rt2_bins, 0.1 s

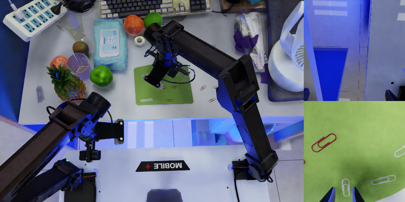R 365 -36 20, -2 -1 -100, 60 80 -2, 20. L 125 217 76, 0 1 -100, -100 3 0, 86. Camera -31 36 871, 32 -1 -95, -6 -100 -1

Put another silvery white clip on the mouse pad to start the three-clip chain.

0 128 128 126 128 128 128 196 128 128 128 128 128 128 1
